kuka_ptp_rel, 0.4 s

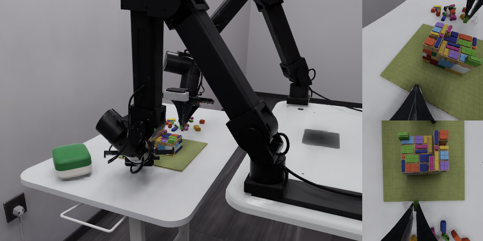R joints 35 116 69 -27 -18 -53, 308 -32 59, 1 40 -91, 100 -2 0, 7. L joints -3 123 39 30 47 47, 345 154 15, 34 -75 -56, -91 -41 1, 0. Camera -72 841 409, 38 -86 -34, -91 -40 0

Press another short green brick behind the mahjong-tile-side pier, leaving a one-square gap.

R: PTP_REL {A1 13.74, A2 -0.29, A3 4.74, A4 1.81, A5 20.85, A6 49.90}
R: GRIP(2.0)
